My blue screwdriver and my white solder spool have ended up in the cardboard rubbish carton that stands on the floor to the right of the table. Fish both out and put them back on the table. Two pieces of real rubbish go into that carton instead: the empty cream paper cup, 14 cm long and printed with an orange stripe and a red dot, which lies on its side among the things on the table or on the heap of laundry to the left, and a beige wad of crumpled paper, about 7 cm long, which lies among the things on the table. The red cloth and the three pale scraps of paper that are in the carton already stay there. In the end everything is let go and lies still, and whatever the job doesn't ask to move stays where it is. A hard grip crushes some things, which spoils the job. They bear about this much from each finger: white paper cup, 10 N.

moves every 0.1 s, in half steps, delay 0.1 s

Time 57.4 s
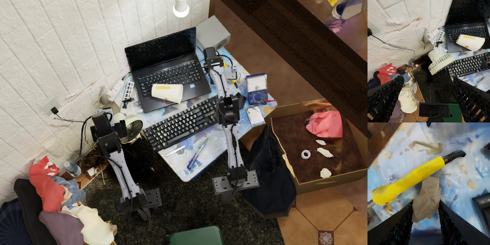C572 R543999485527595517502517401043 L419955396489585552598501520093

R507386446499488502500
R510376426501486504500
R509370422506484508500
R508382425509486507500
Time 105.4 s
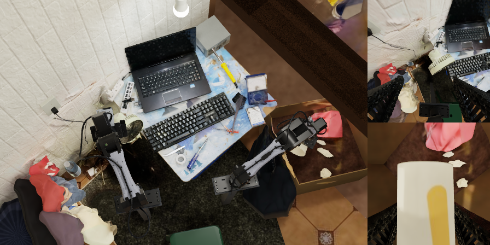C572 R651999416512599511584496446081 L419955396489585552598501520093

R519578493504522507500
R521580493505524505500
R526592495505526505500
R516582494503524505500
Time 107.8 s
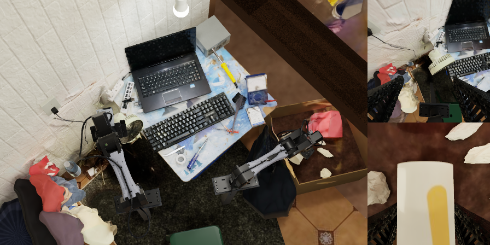C572 R659999415513598513574498433081 L419955396488585552598501520093

R483524487498504508500
R481524486498504508500
R481524485498504508500
R480524484498504508500
R480524484498504508500
R480524484498504508500
R480526484498504508500
R480526484498504508500
R481522486498504508500
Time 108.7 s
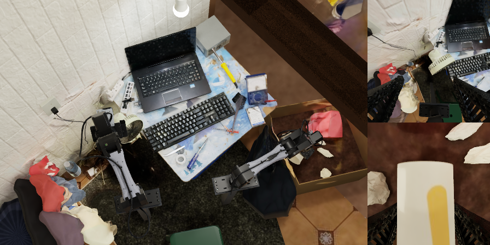C572 R658999415513598512574499433081 L419955396488585552598501520093

R486518490498504506500
R488514491498504506500
R488514492498504506500
R488514492498502506500
R488516491498502506500
R488514492498502506500
R488514492498502506500
R488514491498502506500
R488514491498502506500
R488514492498502506500
R488514492498502506500
R488522491498502506500
R488530491498502506500
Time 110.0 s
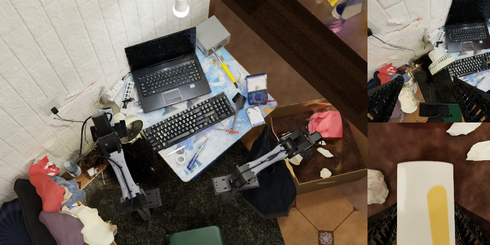C572 R658999415513598512574499433081 L419955396488585552598501520093

R486530490498502506514
R482526489498502508513
R484518489498502508508
R486516490498502508500
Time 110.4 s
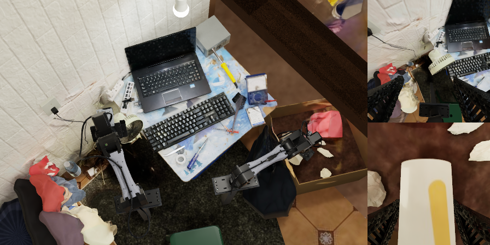C572 R659999415513598513574499433093 L419955396488585552598501520093

R484516489498502508500
R482518489498502508500
R497500497499502504500
R513482506502502501500
R522446510503502497500
R531408515506502493500
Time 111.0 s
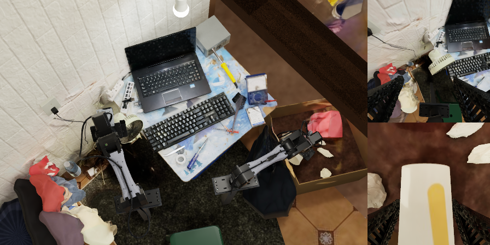C572 R659999415514598513574499433093 L419955396488585552598501520093

R522366510505502495500
R529330514507502489500
R536360520509502488500
R529366516508502488500
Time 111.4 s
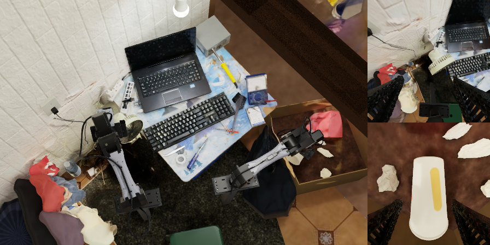C572 R658999415513598513574499433093 L419955396488585552598501520093

R507374504506502493500
R475366485
R481346486
R486334490
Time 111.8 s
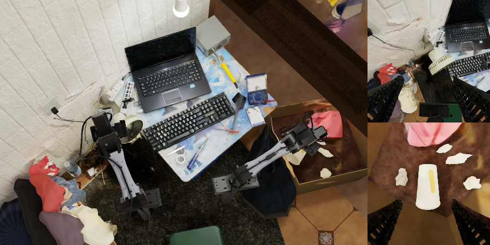C572 R656999414515598514574498433093 L419955396488585552598501520093

R481334486
R467346478
R452356470
R440364463498502508500
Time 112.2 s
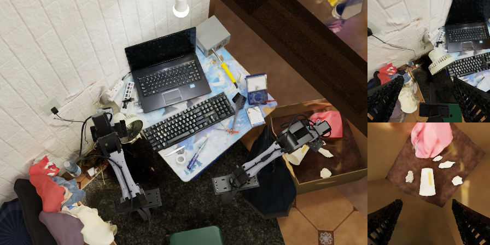C572 R655999413520597517574497432093 L419955396488585552598501520093

R431366456496502507500
R420372451496502507500
R413378445496502507500
R408394442495502509500
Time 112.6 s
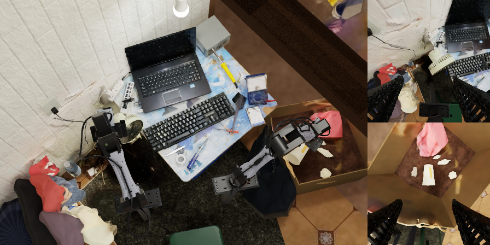C572 R645999407520596517574497432093 L419955396488585552598501520093

R405406439495502509500
R415430446495502509500
R426450453495500509500
R449474467495500509500
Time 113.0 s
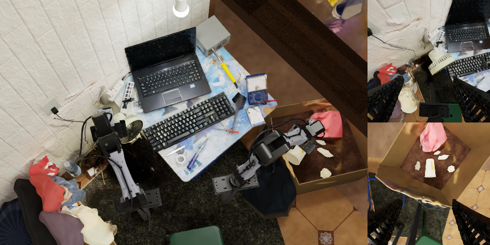C572 R635999401520596517573497432093 L419955396488585552598501520093

R465490476495500509500
R476496483496500507500
R479496486496500505500
R483494487
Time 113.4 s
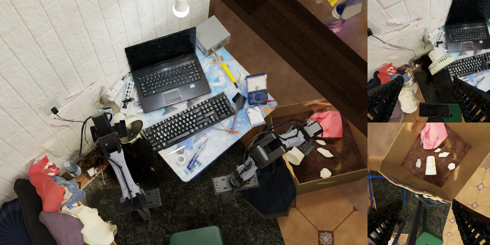C572 R633999399519597516573497432093 L419955396488585552598501520093

R484494489
R484492489
R484492489
R484492489
R484494489
R484492489
R486492490
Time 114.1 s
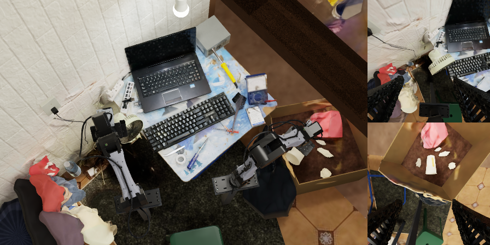C572 R632999399518597516573498432093 L419955396488585552598501520093

R488494491
R490494491
R489494493
R491492493
R491492493
R491492493
R491492493
R491492493
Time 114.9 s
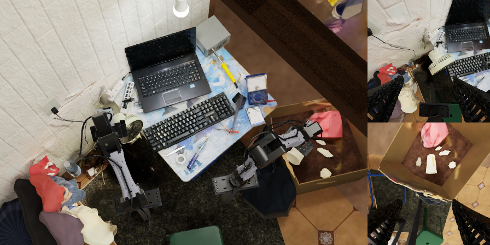C572 R631999399518597516573498432093 L419955396488585552598501520093

R493494494
R493496494
R493498494
R493498494
R493496494
R493496494
R493496494
R495496495
R495496495
R495498495
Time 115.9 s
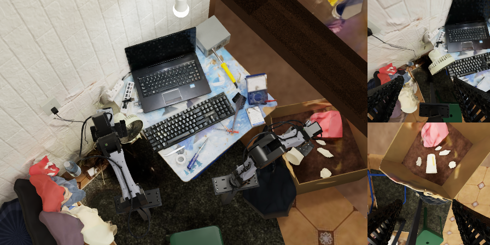C572 R631999398517597516573498432093 L419955396488585552598501520093

R495498496
R497498497
R497498497
R497498497
R497498497
R497498497
R497498497
R497498497
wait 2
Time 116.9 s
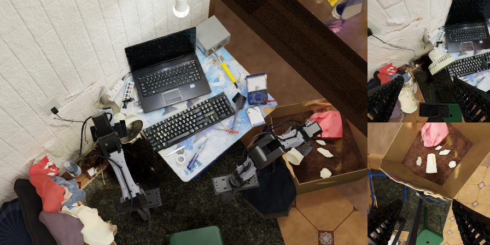C572 R631999398517597516573498432093 L419955396488585552598501520093

hold
hold
hold
hold
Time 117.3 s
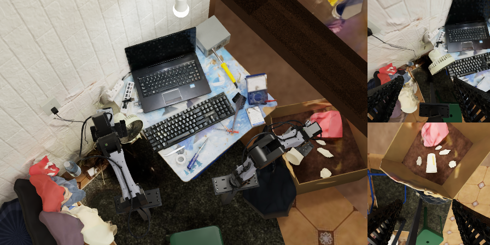C572 R631999398517597515573498432093 L419955396488585552598501520093

hold
hold
hold
hold
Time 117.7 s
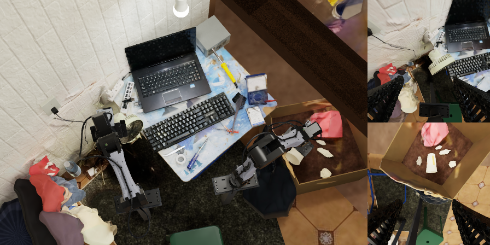C572 R631999398517597515573498432093 L419955396488585552598501520093

hold
hold
hold
hold
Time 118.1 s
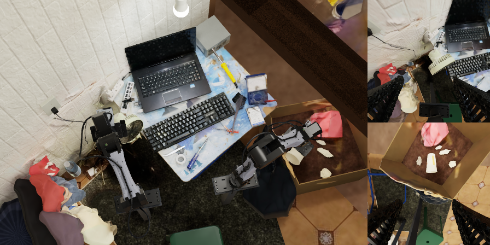C572 R631999398517597515573498432093 L419955396488585552598501520093

done
